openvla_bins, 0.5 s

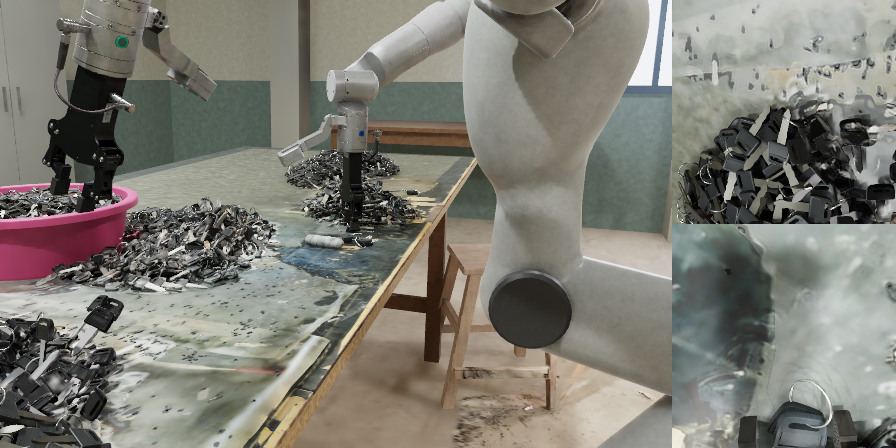R 30 -8 1224, -1 97 23, -28 -22 93, 36. L -278 -37 664, -36 87 34, 79 47 -38, 36. Camera 294, 1 -97 -23

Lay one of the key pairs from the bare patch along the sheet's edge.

128 134 129 128 128 128 130 128 128 128 128 128 128 130
